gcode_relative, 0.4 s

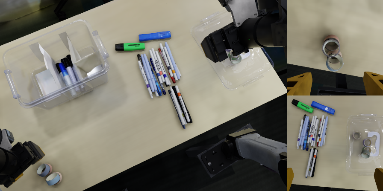R 267 -280 309, 46 -1 -89, -1 -100 1, 93. L 269 316 123, -13 -5 -99, 22 -97 2, 57. Camera 129 27 830, 21 -12 -97, -50 -86 0

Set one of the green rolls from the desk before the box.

T2 G91 G1 X-4.8 Y1.0 Z-25.6 A-0.6 B2.0 C0.5 S55.5
